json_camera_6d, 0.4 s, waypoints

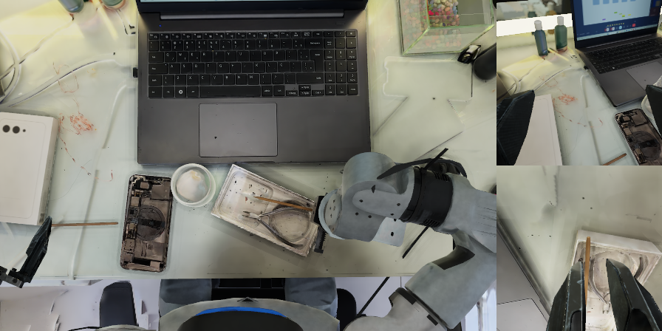R 112 71 803, -6 9 99, -23 97 -11, 15. L -284 56 668, 36 -86 36, 93 37 -7, 82. Camera 862, 1 -9 -100
{"right": {"position": [0.112, 0.071, 0.803], "rotation": [0.972, 0.231, 0.039, -0.226, 0.968, -0.107], "gripper": 0.015}, "left": {"position": [-0.284, 0.056, 0.668], "rotation": [0.074, -0.359, -0.930, 0.928, 0.366, -0.067], "gripper": 0.082}}

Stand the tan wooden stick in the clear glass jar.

{"right": {"position": [0.115, 0.071, 0.829], "rotation": [0.976, 0.214, 0.049, -0.208, 0.973, -0.099], "gripper": 0.016}, "left": {"position": [-0.284, 0.056, 0.668], "rotation": [0.075, -0.359, -0.930, 0.928, 0.366, -0.066], "gripper": 0.082}}
